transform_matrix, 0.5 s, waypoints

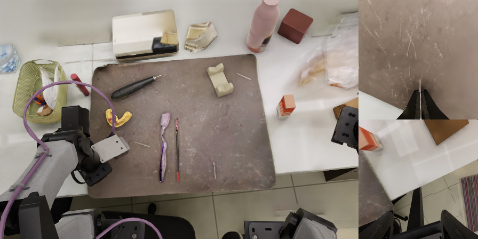R 199 -318 214, 23 -8 -97, -34 -94 0, 46. L 168 252 20, 3 1 -100, -79 -62 -3, 1. Camera -3 -5 861, 34 5 -94, 2 -100 -5
right matrix: 0.912 -0.343 0.226 0.199 -0.333 -0.940 -0.079 -0.318 0.240 -0.003 -0.971 0.214; gripper: 0.046
left matrix: 0.618 -0.785 0.029 0.168 -0.786 -0.618 0.006 0.252 0.013 -0.027 -1.000 0.020; gripper: 0.001

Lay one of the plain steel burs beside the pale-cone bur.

right matrix: 0.912 -0.342 0.226 0.199 -0.333 -0.940 -0.079 -0.318 0.240 -0.004 -0.971 0.214
left matrix: 0.615 -0.789 -0.005 0.164 -0.789 -0.615 0.002 0.249 -0.004 0.003 -1.000 0.078; gripper: 0.000
